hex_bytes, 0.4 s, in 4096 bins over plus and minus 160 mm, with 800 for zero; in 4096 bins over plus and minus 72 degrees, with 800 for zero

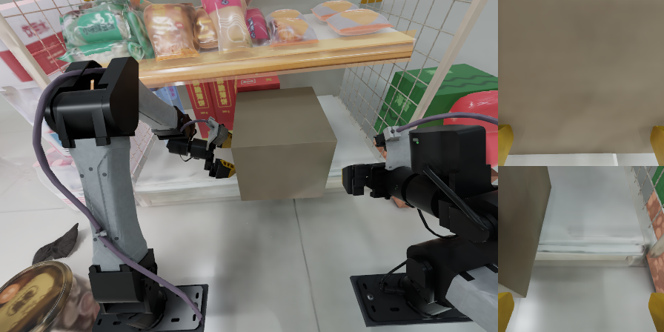R 244 359 318, -2 56 83, 100 -1 3, 94. L -79 420 470, 93 36 2, -1 8 -100, 94. Camera 481, -7 70 71, 100 9 0

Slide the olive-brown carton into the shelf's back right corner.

80080080080080080000D8BE81FA837CA7E181C000
